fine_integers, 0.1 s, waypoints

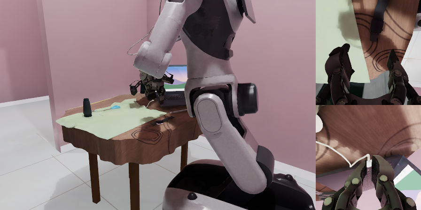R 403 -176 69, 9 -42 -90, 66 -66 37, 8. L 199 95 126, 7 -12 -99, -97 23 -10, 63. Camera -357 1076 424, 47 -84 -27, -87 -49 1
40348,-17600,6851,25189,9741,-991,761,19853,9457,12595,19246,-24580,2141,6305

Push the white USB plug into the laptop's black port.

40311,-17627,6932,25175,9766,-952,0,18243,7745,11167,18212,-25438,1316,5927
